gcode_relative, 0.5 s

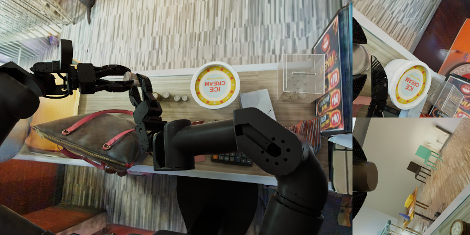R 514 148 203, 87 45 -22, -50 75 -43, 41. L 518 165 231, 17 -72 -67, -87 -44 25, 42. Camera 306 -204 844, 12 30 -95, 3 -95 -30

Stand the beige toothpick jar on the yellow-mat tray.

T1 G91 G1 X-2.2 Y-1.0 Z1.0 A-0.3 B0.3 C0.0 S63.9
T2 G91 G1 X0.8 Y0.9 Z0.0 A0.0 B0.0 C0.0 S35.3
